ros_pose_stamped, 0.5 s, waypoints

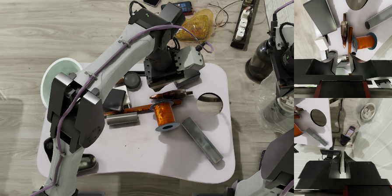R 270 -332 193, 7 1 -100, 12 -99 0, 6. L 345 -27 95, -8 -25 -97, -99 -12 11, 40. Camera -8 -36 833, 38 5 -92, 1 -100 -5
right_pose: {position: {x: 0.2700, y: -0.3323, z: 0.1934}, orientation: {x: -0.998, y: -0.058, z: -0.036, w: 0.001}}
right_gripper: {position: 0.0062}
left_pose: {position: {x: 0.3445, y: -0.0273, z: 0.0950}, orientation: {x: 0.747, y: -0.652, z: 0.052, w: 0.119}}
left_gripper: {position: 0.0400}

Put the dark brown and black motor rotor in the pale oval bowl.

right_pose: {position: {x: 0.2703, y: -0.3327, z: 0.1928}, orientation: {x: -0.998, y: -0.056, z: -0.035, w: -0.003}}
left_pose: {position: {x: 0.3430, y: -0.0389, z: 0.0938}, orientation: {x: 0.737, y: -0.659, z: 0.059, w: 0.135}}
left_gripper: {position: 0.0395}
